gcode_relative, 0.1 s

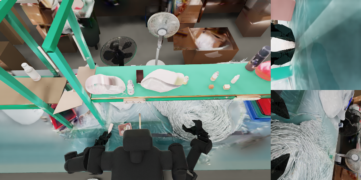R 379 -460 230, 76 27 -59, 35 -94 2, 95. L 353 298 15, 73 -25 -64, 32 95 0, 20. Camera -106 -13 1591, 53 2 -85, -1 -100 -2

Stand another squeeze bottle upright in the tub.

T2 G91 G1 X0.1 Y-0.2 Z6.2 A0.4 B0.5 C0.4 S0.0
